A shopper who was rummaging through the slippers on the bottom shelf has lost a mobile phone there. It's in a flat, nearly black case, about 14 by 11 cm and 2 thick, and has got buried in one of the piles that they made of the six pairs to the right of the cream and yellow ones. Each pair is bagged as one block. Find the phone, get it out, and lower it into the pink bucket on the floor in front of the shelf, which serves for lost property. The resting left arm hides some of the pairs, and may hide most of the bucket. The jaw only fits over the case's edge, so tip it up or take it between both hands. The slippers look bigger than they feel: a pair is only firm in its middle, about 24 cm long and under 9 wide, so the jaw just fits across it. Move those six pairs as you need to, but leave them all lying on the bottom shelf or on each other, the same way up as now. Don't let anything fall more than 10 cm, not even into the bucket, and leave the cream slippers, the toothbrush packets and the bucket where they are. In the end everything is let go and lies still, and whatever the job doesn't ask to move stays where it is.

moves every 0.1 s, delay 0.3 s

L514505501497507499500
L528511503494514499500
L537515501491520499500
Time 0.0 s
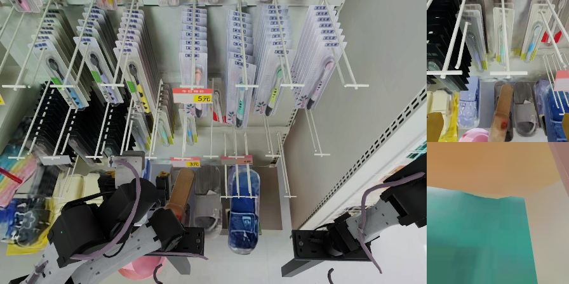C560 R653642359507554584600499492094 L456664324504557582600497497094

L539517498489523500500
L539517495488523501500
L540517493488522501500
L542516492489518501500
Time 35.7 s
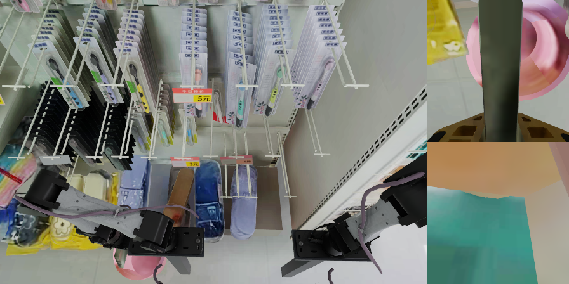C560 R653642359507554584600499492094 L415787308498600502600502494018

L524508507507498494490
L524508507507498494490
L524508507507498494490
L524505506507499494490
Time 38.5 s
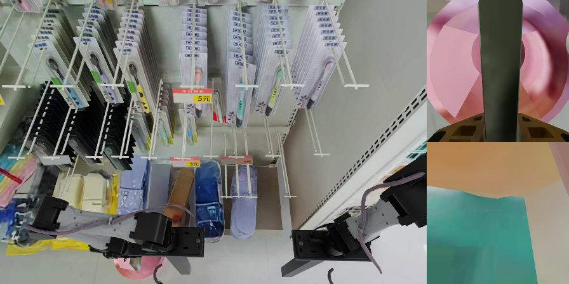C560 R653642359507554584600499492094 L422810306504599514600496501018

L492542502
L493542502
L494531502
L494528502
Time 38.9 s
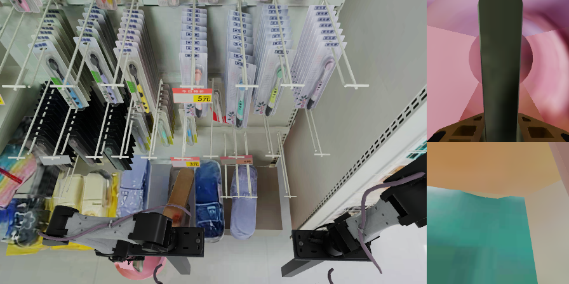C560 R653642359507554584600499492094 L421826306503599515600497500018

L493529502
L494529502
L494526502
L493516502
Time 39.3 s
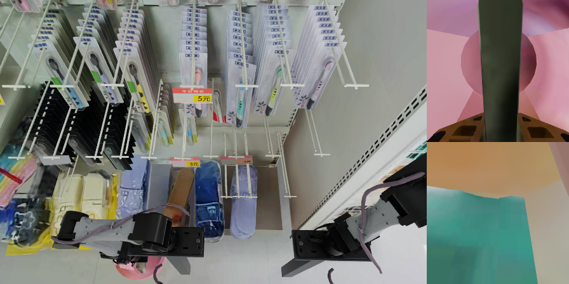C560 R653642359507554584600499492094 L422836306504599515600496500018

L493508502
L492503502501500502528
L492502502501500502528
L492502502500500501521
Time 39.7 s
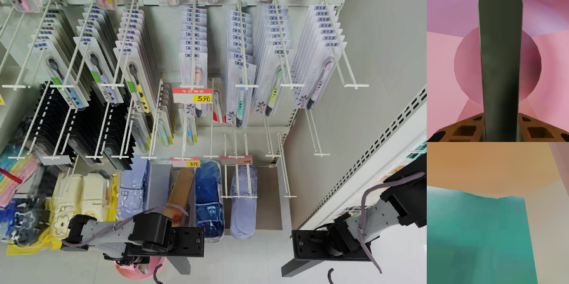C560 R653642359507554584600499492094 L423843306504599515600496500018

L492502502
L493502501
L497501501
L500487501
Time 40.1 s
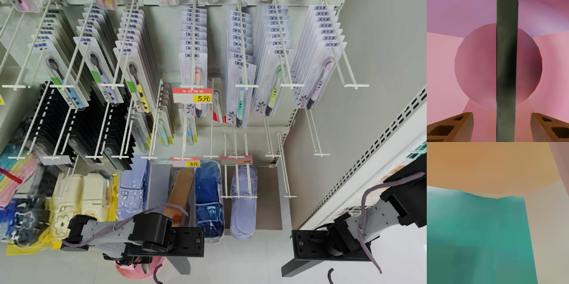C560 R653642359507554584600499492094 L422843307504599515600496499045

L501474500
L498455500
L487443501
L481437502500499504500
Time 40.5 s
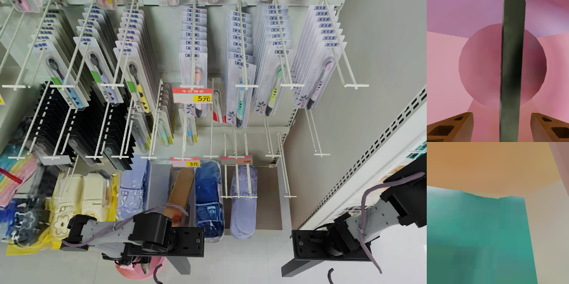C560 R653642359507554584600499492094 L422842307504599515600496499045

L482436502500499504500
L489436501
L493437501
L492458501
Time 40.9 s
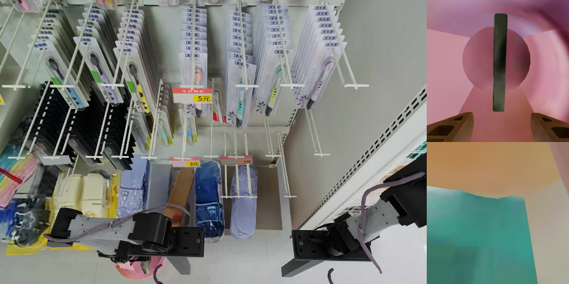C560 R653642359507554584600499492094 L422825306504599515600496499045

L491478501
L494492501
L498494500
L496494500
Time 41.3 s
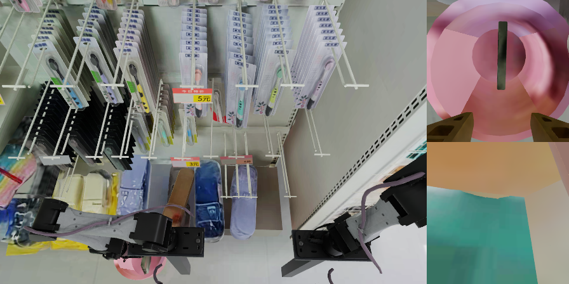C560 R653642359507554584600499492094 L421808307504599515600496500045

L495494501
L494495501
L494496501
L496498500
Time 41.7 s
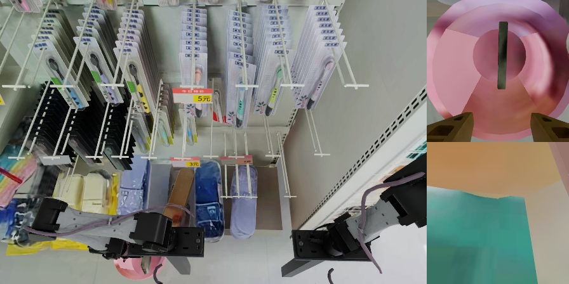C560 R653642359507554584600499492094 L421807307504599515600496500045

hold
hold
hold
hold
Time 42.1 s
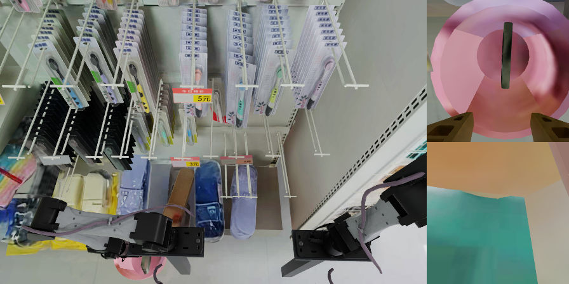C560 R653642359507554584600499492094 L420806307502599516600498501045

hold
hold
hold
hold
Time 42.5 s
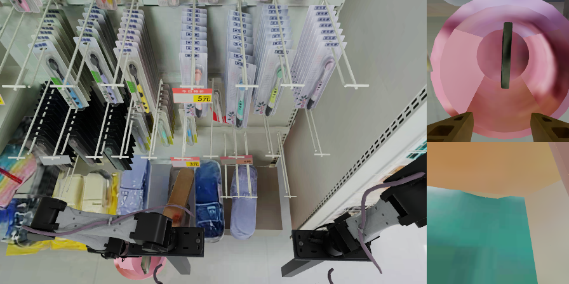C560 R653642359507554584600499492094 L420806307502599516600498501045

hold
hold
hold
hold
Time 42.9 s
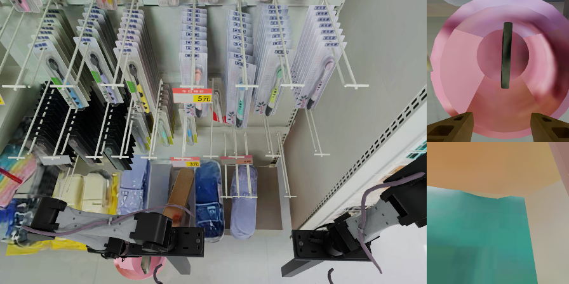C560 R653642359507554584600499492094 L420806307502599516600498501045

hold
hold
hold
hold
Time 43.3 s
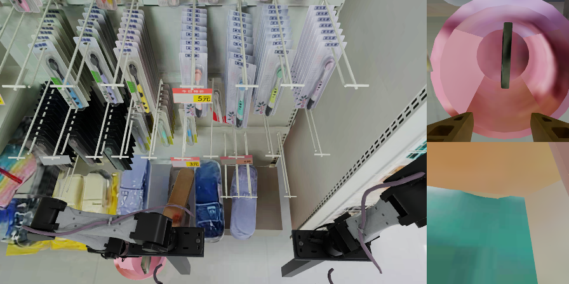C560 R653642359507554584600499492094 L420806307502599516600498501045

done
